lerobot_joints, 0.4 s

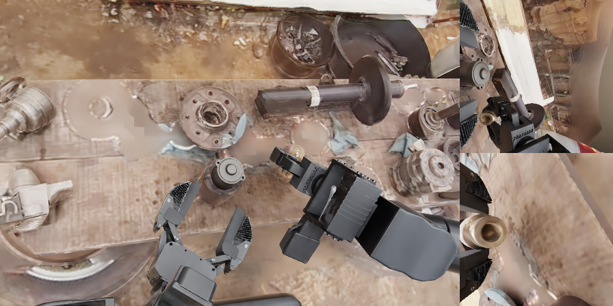R joints -29 -48 74 -122 89 13 80, 388 -149 60, 57 -12 -81, 39 91 15, 46. L joints 143 119 70 -125 24 -21 54, 292 44 162, 83 -53 -18, -55 -83 -4, 67. Camera 149 197 713, 35 -29 -89, -11 -96 27
{"right_j1.pos": -28.6, "right_j2.pos": -47.7, "right_j3.pos": 73.5, "right_j4.pos": -122.3, "right_j5.pos": 88.8, "right_j6.pos": 13.4, "right_j7.pos": 79.6, "right_grip.pos": 56, "left_j1.pos": 142.7, "left_j2.pos": 118.9, "left_j3.pos": 70.1, "left_j4.pos": -125.3, "left_j5.pos": 24.4, "left_j6.pos": -21.3, "left_j7.pos": 54.3, "left_grip.pos": 81}

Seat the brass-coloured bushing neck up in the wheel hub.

{"right_j1.pos": -31.2, "right_j2.pos": -39.3, "right_j3.pos": 65.5, "right_j4.pos": -118.3, "right_j5.pos": 74.2, "right_j6.pos": 18.5, "right_j7.pos": 84.6, "right_grip.pos": 0, "left_j1.pos": 142.7, "left_j2.pos": 118.9, "left_j3.pos": 70.1, "left_j4.pos": -125.3, "left_j5.pos": 24.4, "left_j6.pos": -21.3, "left_j7.pos": 54.3, "left_grip.pos": 83}
